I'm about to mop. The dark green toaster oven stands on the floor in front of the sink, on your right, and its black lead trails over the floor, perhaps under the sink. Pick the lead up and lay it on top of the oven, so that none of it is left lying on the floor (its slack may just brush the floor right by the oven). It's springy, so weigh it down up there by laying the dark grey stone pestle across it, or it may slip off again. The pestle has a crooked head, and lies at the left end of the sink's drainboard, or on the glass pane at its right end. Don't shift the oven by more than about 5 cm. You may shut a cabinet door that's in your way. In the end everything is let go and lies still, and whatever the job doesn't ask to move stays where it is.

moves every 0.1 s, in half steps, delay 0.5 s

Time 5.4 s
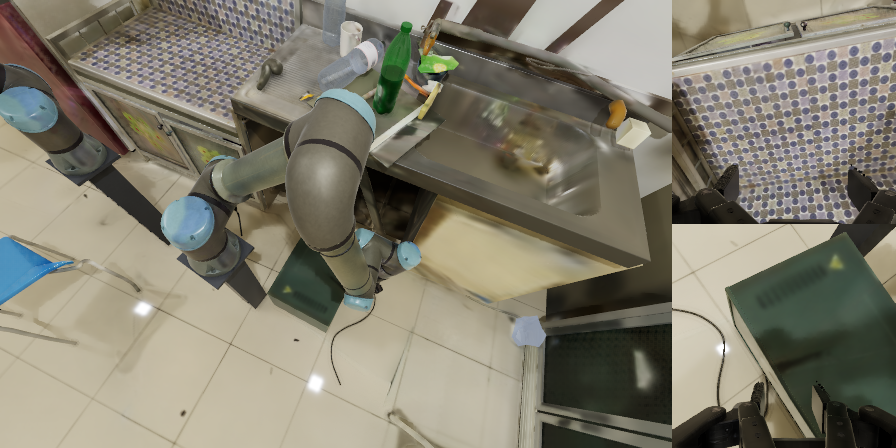C563 R544749313468595500451484586042 L338597492525589538417500556088

R509650447487508516500
R496652452487508516500
R490654454487508516500
R482656460487508516500
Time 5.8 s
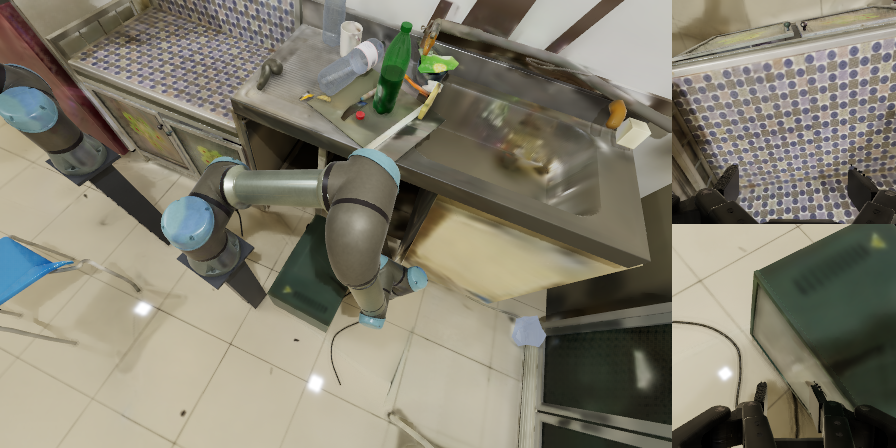C563 R551775301458591496458485590038 L338597492525589538417500556088

R478654461486508514500
R468652468486506512500
R463652468485504510500
R459638473486502508500
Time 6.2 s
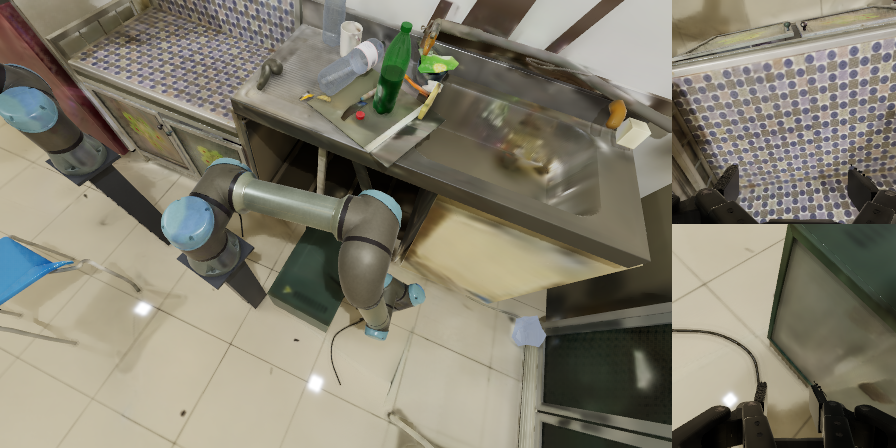C563 R552802292449585491464488593038 L338597492525589538417500556088

R458622476489502505500
R461588484492502501500
R467566488
R477536492
